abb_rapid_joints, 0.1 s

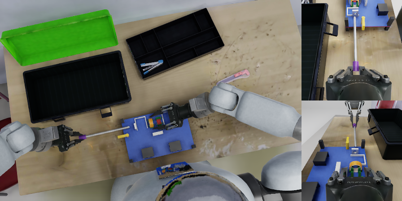R joints -49 44 -35 93 15 1 -38, 273 1 43, -1 82 -57, 100 1 -1, 44. L joints -15 -16 109 -100 -29 -4 28, 274 270 46, 0 -50 -86, -100 0 0, 16. Camera 95 49 1343, 20 -4 -98, -21 -98 0
T_ROB_R: MoveAbsJ [-49.1,43.6,-35.3,92.9,15.2,0.5,-37.7], vmax, fine, tool0;
T_ROB_R: g_MoveTo 43.7;
T_ROB_L: MoveAbsJ [-15.1,-16.2,109.5,-100.0,-29.4,-4.0,27.7], vmax, fine, tool0;
T_ROB_L: g_MoveTo 15.8;

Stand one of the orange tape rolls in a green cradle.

T_ROB_R: MoveAbsJ [-48.1,39.8,-33.8,100.7,17.5,-4.4,-38.4], vmax, fine, tool0;
T_ROB_L: g_MoveTo 0.0;
